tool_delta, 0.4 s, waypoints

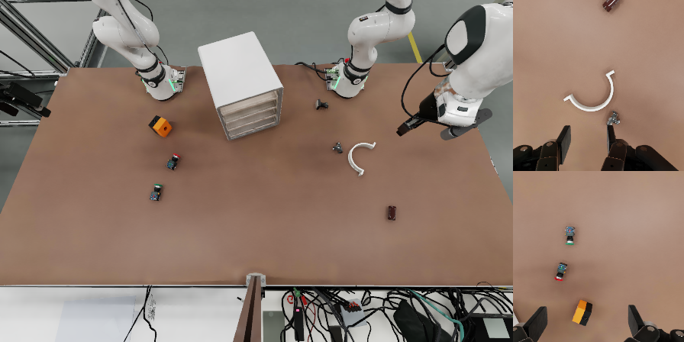R -610 442 327, 1 100 1, -100 1 7, 89. L 494 594 362, 5 100 7, -87 7 -49, 45. Camera 938, -2 94 34, 100 2 0

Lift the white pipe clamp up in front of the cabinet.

L452456618493500432501
